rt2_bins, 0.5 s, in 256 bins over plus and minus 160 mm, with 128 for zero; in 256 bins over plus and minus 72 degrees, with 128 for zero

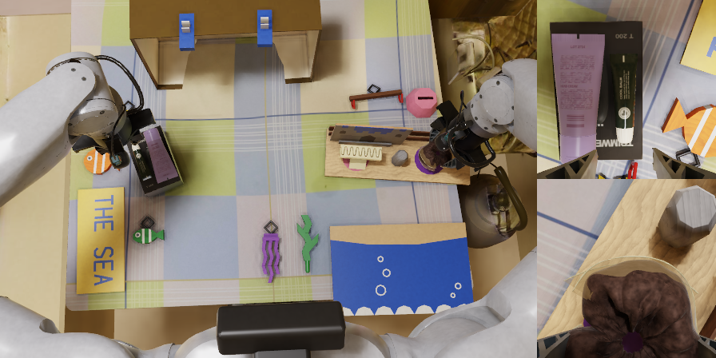R 362 -344 66, -11 23 -97, 91 41 -1, 48. L 383 261 160, 0 0 -100, -33 94 -1, 26. Camera 91 11 1116, 22 -1 -98, -5 -100 0

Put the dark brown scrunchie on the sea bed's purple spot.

0 129 128 107 128 128 128 239 128 128 128 128 128 128 176
